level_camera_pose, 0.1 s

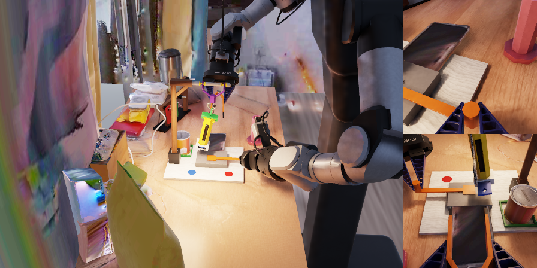R 53 625 1287, -10 43 -90, -100 -3 9, 41. L 143 716 1097, -30 37 88, 95 0 32, 16. Camera 759, 0 51 86, 100 0 0
R513656572490543410400497509041 L536679524470537588595500532016

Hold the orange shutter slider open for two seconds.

R513656572490543410400497509038 L537680524470537588595500532000
